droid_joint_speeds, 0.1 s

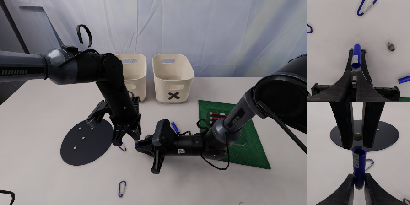R joints 35 124 -38 -47 -62 9, 255 42 54, 21 91 -37, 97 -23 -2, 12. L joints -35 104 -71 -17 60 -104, 257 53 121, -7 -25 -96, 97 -22 -1, 7. Camera -9 1 493, 74 -1 -68, -1 -100 0

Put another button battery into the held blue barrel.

[0.00, 0.00, 0.00, 0.00, 0.00, 0.00, 1.00, -0.01, 0.05, 0.05, -0.02, -0.11, 0.04, 1.00]
